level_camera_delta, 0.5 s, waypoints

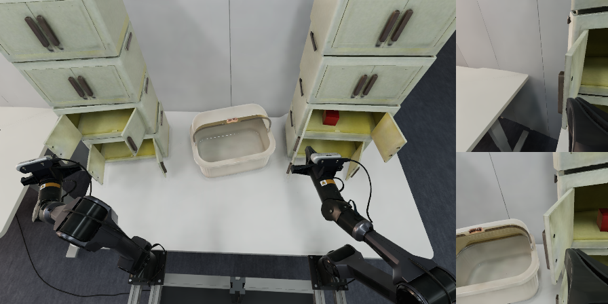R 253 719 461, -14 15 98, 98 15 12, 0. L -599 723 444, -40 20 90, 92 10 39, 0. Camera 1024, -2 84 54, 100 2 0

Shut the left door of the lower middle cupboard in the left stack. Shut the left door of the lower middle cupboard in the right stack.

R447538513503502501500 L448519530504521500500
